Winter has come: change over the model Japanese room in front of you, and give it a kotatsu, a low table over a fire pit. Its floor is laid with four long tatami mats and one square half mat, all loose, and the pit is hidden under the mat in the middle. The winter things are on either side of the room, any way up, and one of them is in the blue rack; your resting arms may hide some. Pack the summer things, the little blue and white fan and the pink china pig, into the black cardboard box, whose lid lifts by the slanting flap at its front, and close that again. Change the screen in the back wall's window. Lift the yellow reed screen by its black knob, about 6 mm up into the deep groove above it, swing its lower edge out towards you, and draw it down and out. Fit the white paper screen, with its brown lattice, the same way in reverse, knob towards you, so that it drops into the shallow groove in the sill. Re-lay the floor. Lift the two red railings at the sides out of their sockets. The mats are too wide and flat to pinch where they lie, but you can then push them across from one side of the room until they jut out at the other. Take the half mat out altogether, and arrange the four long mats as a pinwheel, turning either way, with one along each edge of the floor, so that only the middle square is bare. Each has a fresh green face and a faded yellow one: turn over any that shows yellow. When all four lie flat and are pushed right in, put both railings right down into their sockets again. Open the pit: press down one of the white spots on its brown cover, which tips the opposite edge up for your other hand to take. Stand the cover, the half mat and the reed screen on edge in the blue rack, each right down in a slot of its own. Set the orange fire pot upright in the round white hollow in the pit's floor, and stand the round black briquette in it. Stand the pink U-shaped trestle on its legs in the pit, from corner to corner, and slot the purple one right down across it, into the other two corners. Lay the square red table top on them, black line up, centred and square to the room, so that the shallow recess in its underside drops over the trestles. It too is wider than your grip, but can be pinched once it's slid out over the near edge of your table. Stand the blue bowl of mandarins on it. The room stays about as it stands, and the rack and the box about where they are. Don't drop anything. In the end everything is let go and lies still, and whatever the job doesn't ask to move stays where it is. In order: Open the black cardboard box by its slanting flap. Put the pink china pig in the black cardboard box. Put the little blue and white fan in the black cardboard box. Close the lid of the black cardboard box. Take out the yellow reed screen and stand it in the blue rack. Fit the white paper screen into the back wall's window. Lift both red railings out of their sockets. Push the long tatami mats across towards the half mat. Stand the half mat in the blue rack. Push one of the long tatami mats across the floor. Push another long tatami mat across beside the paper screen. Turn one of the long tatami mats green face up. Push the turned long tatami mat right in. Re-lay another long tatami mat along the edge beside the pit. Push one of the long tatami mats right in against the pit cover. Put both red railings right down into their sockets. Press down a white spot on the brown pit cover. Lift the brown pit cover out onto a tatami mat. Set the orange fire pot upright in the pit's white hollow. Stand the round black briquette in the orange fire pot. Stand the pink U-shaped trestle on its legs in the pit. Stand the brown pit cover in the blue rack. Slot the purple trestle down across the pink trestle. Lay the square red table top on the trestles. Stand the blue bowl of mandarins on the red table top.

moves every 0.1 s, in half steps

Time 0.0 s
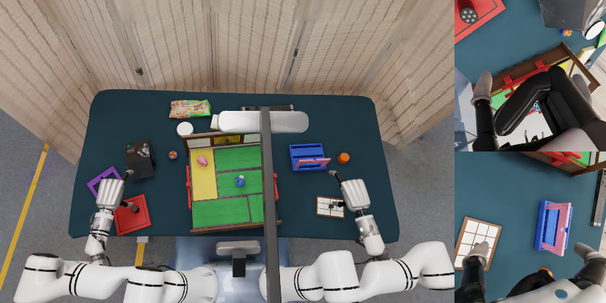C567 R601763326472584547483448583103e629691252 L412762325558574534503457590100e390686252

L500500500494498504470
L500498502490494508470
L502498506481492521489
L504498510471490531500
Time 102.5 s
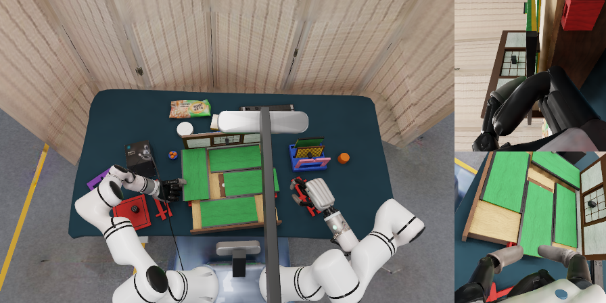C567 R560755320434570526480450584018e618695281 L460787339583500556500600500007e419690297

L506518504
L502518500
L500518500
L500518500
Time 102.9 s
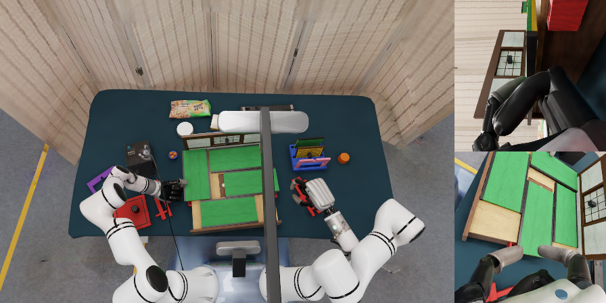C567 R561755320434571526480450584018e618695281 L461791339583499556501600499007e420694297

L500510500
hold
hold
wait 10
L498502500500498500525
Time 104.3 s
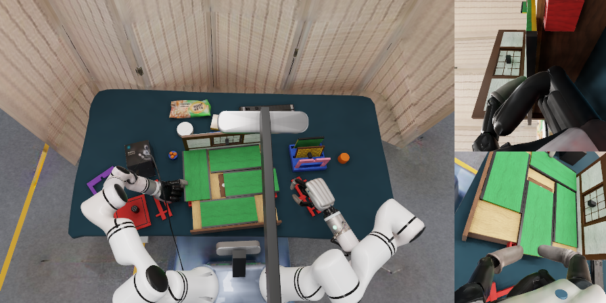C567 R561755320434571526480450584018e618695281 L461791339583499556501600499009e420695297

L498502500500498500525
L498502500500500502513
L500498498498502500505
L486498497
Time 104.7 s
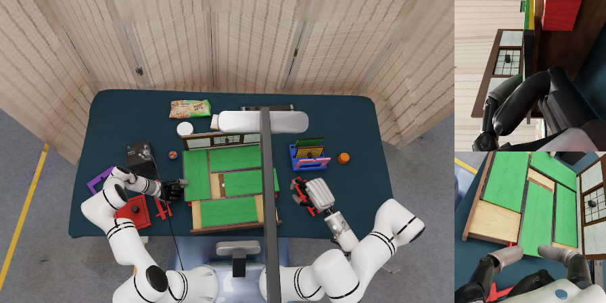C567 R561755320434571526480450584018e618695281 L460791339583500556501600499020e420695297

L472500497
L462502494
L462502492
L478502493
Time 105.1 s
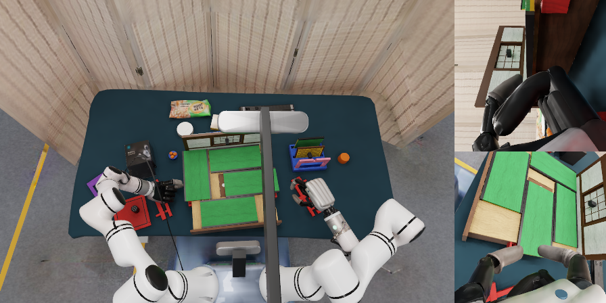C567 R561755320434571526480450584018e618695281 L454791339583500556501600499021e418698295

L492502496
hold
hold
hold
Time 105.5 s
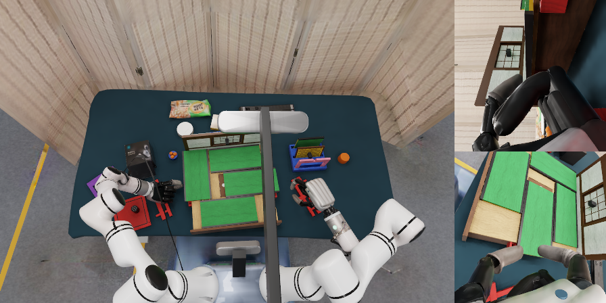C567 R561755320434571526480450584018e618695281 L454791339583500556501600499021e418697295

hold
L496488504500498508535
L494478510499496516535
L487452527499496532518
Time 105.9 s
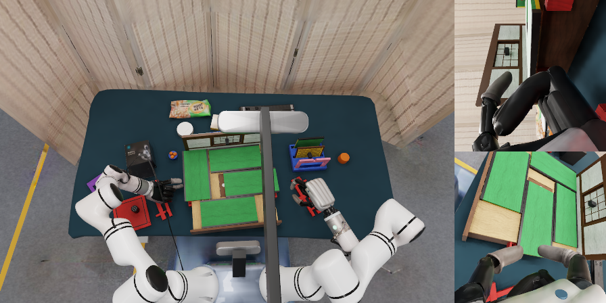C567 R561755320434571526480450584018e618695281 L453789339581508558493600496051e420689297

L482436537498494546506
L490436548500496554500
L498448548500496556500
L514468547498498556500
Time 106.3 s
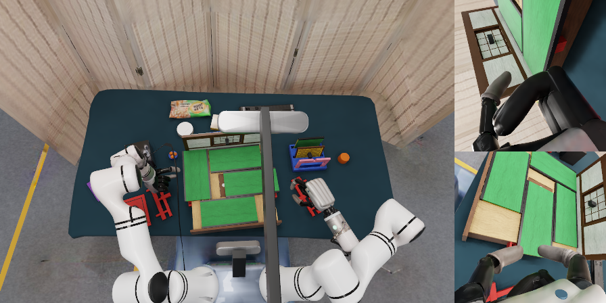C567 R561755320434571526480450584018e618695281 L450779348566539564456589490052e440667303

L524484547497498558500
L533514531496502544500
L531538521497504530500
L532534507497502516500
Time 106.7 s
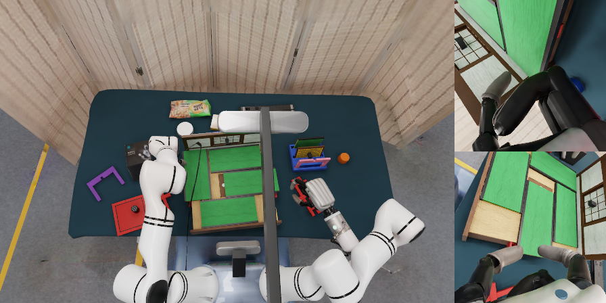C567 R561755320434571526480450584018e618695281 L455782355551557565434574487052e464671305

L542514502498504504500
L542502504
L544500504
L542500504
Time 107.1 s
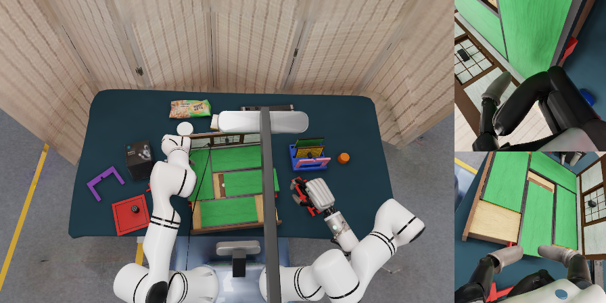C567 R561755320434571526480450584018e618695281 L463783355551558564433573487052e470674304

L536500504
L522500501
L510498500
L504498500
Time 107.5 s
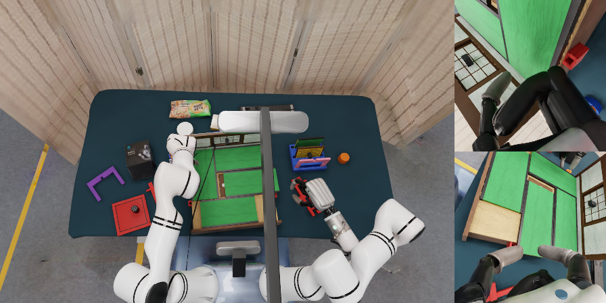C567 R561755320434571526480450584018e618695281 L466783356551558564433573488052e472675304

L504498502
L504498502
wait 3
R498500508494504502506 L490490500
R495500516486506503506 L478478497
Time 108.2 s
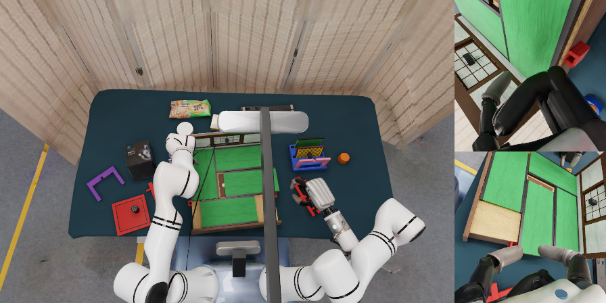C567 R561755320434571525482453586020e617693282 L465782356552558563433573488052e470672303

R490498536472510507505 L460444496504508494500
R490496550460516510500 L448414496508518490500
R492500552455520512500 L440408499513520485500
R494508550453522512500 L440416499515524481500
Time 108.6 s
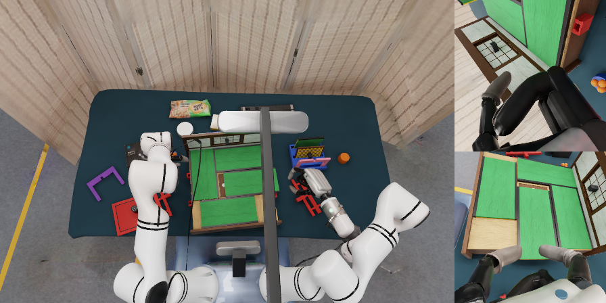C567 R559755328430570514495475597021e614681288 L457768354564551558438578500052e461659301

R498514544453526512500 L448442498511514486500
R500516538453526512500 L466462501506506492500
R505524530455528514500 L488484497502504496500
R507526526457530514500 L494496498
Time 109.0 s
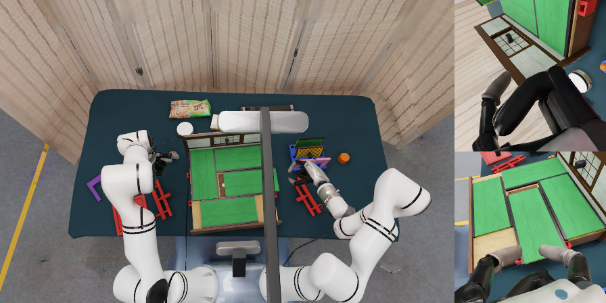C567 R560760337424565505519514597021e605664293 L449759354571543555443582509052e449652298

R509530516457532518500
R511530515461534518500
R510532504463534520500
R506528500465536522500
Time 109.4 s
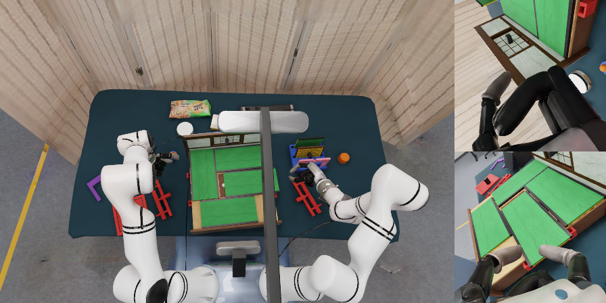C567 R563766339416554509538545581021e600658293 L450760354571543555443582509052e449652298

R504522494467536525500
R498516492471538527500
R495508488473536531500
R489502485474534535500e533504477
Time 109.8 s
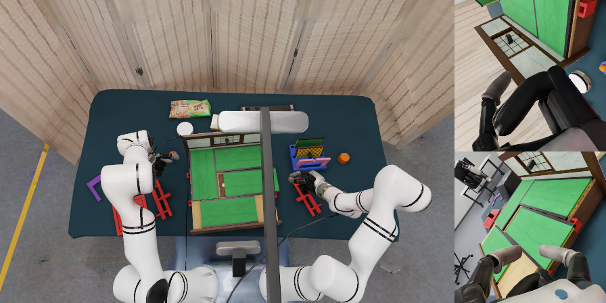C567 R562769338411538523544569557021e602658292 L450760354572543555443582509052e449652298

R485498487474530539500
R479496487474528543500
R480510491470518543500
R482524493466510543500
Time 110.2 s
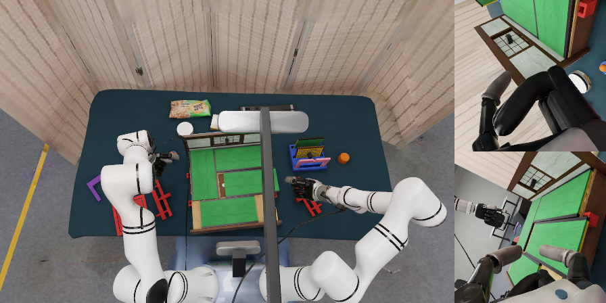C567 R559770336407516534528590534021e612665285 L450760354572543555443582509052e449652298

R496554496460502540500
R504580494456496540500
R508594494458494534500
R504598490461492528500
